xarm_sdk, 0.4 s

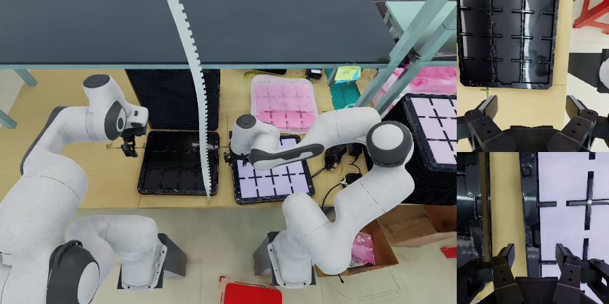R 363 -93 91, -2 5 -100, 3 -100 -5, 52. L 331 299 320, -1 -2 -100, -100 -1 1, 85. Camera -156 -26 1135, 49 -2 -87, -2 -100 1
right.set_servo_cartesian([362.7, -93.0, 90.9, -177.0, 0.8, 1.8])
right.set_gripper_position(520)
left.set_servo_cartesian([331.5, 298.5, 320.3, 179.3, -1.3, -89.2])
left.set_gripper_position(849)

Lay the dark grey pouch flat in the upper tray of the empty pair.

right.set_servo_cartesian([366.6, -166.6, 103.5, -179.0, 1.1, -2.1])
right.set_gripper_position(850)
